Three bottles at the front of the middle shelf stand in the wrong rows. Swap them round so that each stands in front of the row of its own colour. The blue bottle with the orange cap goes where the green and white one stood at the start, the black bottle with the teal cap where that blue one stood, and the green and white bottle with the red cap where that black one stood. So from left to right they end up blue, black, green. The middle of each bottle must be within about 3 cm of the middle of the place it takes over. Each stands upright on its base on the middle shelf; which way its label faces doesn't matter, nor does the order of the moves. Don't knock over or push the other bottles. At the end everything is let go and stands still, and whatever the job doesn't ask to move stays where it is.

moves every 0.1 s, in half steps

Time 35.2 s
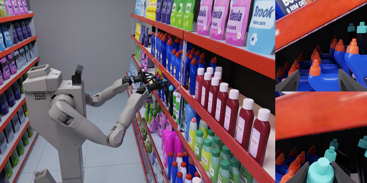C520 R562652713591470530536517408034e458736632 L535655756598479497507548413056e404734792 E500522

R553502499496504518490 L506538501503502510500
R534502505498502514490 L508538497501502510500
R520504513501500510490 L508538499501500510500
R516510514501500510490e514478500 L508538499501500510500e489496509
R517508508499500510490e517478492 L508538499501500510500e488496511
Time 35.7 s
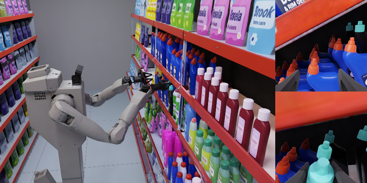C520 R570656714594482530533520408034e461731635 L535657755598481495505548412056e403734793 E500522

R516498500497502506490 L506528503503500506500
R516494490 L504514503
R509500495 L502506500
R502506502e508494485 L502504500
R500508502e509494481
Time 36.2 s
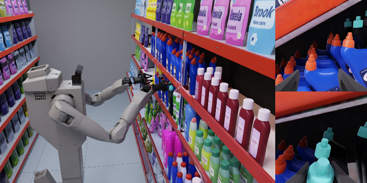C520 R572658714594484529532521407034e462730633 L535659755598483495504549413056e402733794 E500522

R502508498498500500490
R507504491
R505504495
R505504497
R505504497
R505502497
R503502496
R503504496
hold
R502502500500500502526
R502502500500500502526
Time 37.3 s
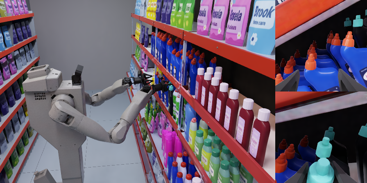C520 R572658714594484529532520407045e463729632 L536659755598483495504549413056e402733794 E500522

R500502500500500500522
R497508506500498502505
R499510504
R499506504
R500506502
R498496502
R498488500
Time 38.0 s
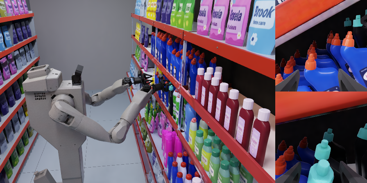C520 R573657713594484529532520407058e463729632 L536659755598483495504549413056e402733794 E500522

R486482496
R479480493
R461482487
R452494481e491520479
R446506478
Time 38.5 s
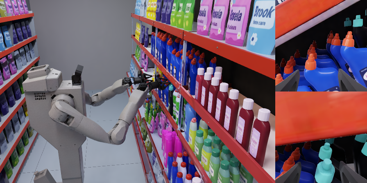C520 R564653711594483529533521408058e462731630 L536659755598483495504549413056e402733794 E500522

R452508479
R460508484
R465504491
R477502493e483520508
R481502493e483518510
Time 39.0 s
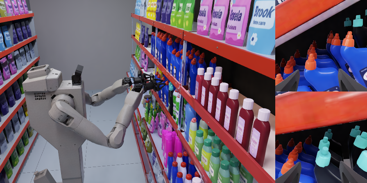C520 R555654707594484529532520407058e459736627 L536659755598483495504549413056e402733794 E500522

R483504494
R482502498
R482498498
R484500496
R484500496e486514512
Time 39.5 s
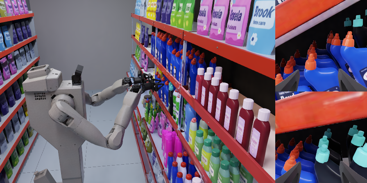C520 R551654706594484529532520408058e457739628 L536659755598483495504549413056e402733794 E500522

R488502496e486514514
R492504501
R495500503
hold
hold
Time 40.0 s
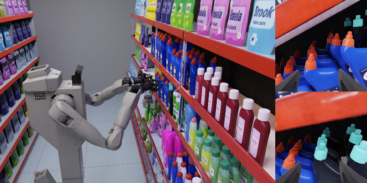C520 R550654705595484529531520407058e455740629 L536659755598483495504549413056e402733794 E500522

hold
hold
hold
hold
hold
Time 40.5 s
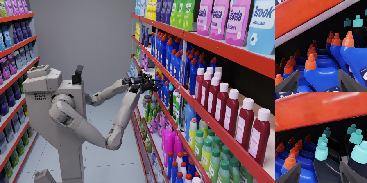C520 R550654706594484529532521407058e455740629 L536659755598483495504549413056e402733794 E500522

hold
hold
hold
hold
hold
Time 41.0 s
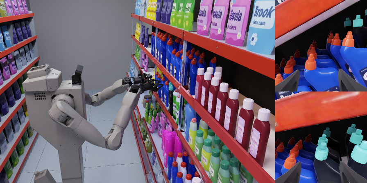C520 R550654706594484529532520407058e455740629 L536659755598483495504549413056e402733794 E500522

done
